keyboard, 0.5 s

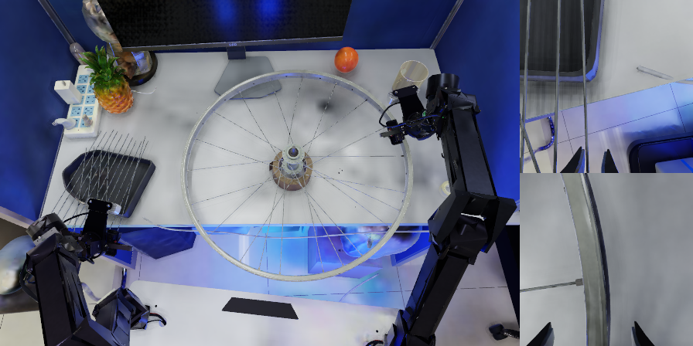R 349 797 473, -12 93 36, 96 1 29, 44. L -386 845 214, 14 87 48, 97 -3 -24, 11. Camera 886, -2 91 41, 100 2 0

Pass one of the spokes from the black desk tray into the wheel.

R> r1 x1 L> d1 f2 w2 x1
